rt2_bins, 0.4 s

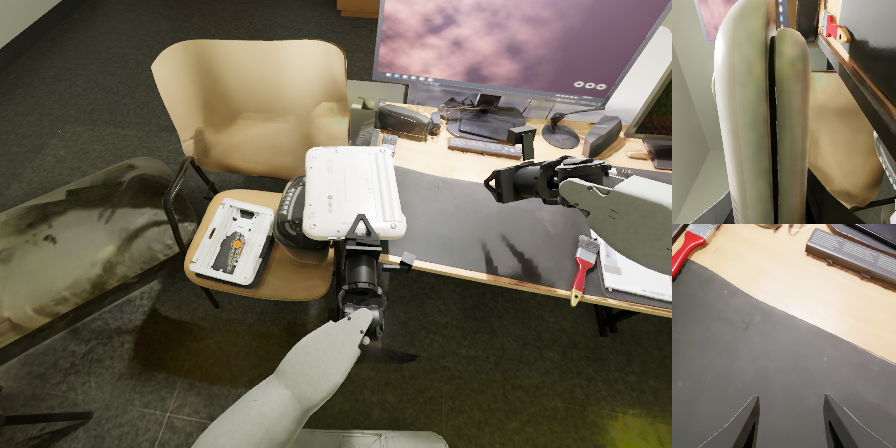R 640 -273 127, 65 18 -74, 26 -97 0, 40. L 544 23 102, 100 -3 1, 1 5 -100, 30. Base. Camera 162 63 686, 54 2 -84, 2 -100 -1

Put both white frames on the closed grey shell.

0 128 128 128 128 128 128 141 128 128 128 128 128 128 255 117 117 120
